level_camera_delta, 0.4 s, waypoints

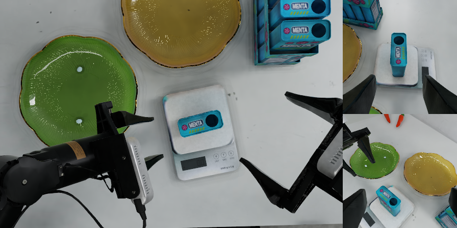R 122 500 -22, -70 52 48, 55 -3 83, 99. L -48 604 -40, 70 70 17, 25 -1 -97, 55. Camera 805, -2 100 0, 100 2 0

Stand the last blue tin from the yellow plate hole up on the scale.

R500500500500500500501 L500498501500500500501
